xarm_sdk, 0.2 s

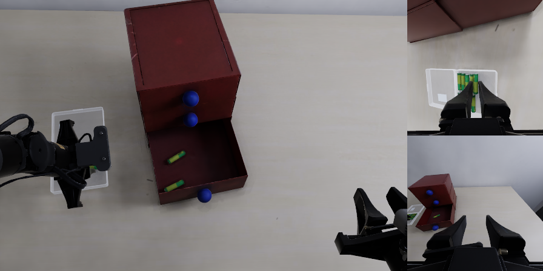R 175 -286 244, 91 8 -41, 8 -100 -2, 41. L 287 186 27, 29 -18 -94, -94 -20 -26, 12. Camera 14 -19 722, 46 -3 -89, 3 -100 5
right.set_servo_cartesian([174.9, -285.7, 244.0, -177.5, -65.7, 2.1])
right.set_gripper_position(350)
left.set_servo_cartesian([287.5, 186.5, 27.1, -164.7, -13.3, -81.4])
left.set_gripper_position(100)

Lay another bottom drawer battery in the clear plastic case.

right.set_servo_cartesian([174.8, -285.7, 244.0, -177.4, -65.7, 2.0])
right.set_gripper_position(358)
left.set_servo_cartesian([286.3, 184.6, 26.0, -165.1, -13.4, -82.0])
left.set_gripper_position(206)
